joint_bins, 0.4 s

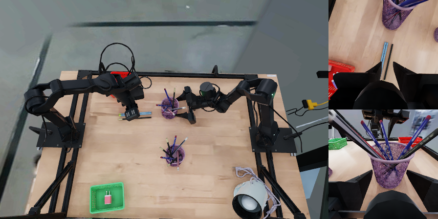R joints -31 117 38 55 -35 -14, 151 -41 51, -9 93 -35, 100 9 -3, 77. L joints 30 90 59 -43 10 8, 130 158 91, -1 -33 -94, -95 -30 12, 25. Camera -292 24 1036, 40 -1 -92, 2 -100 2

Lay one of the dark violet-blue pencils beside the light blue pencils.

128 128 128 128 128 128 117 120 163 206 78 126 85 80
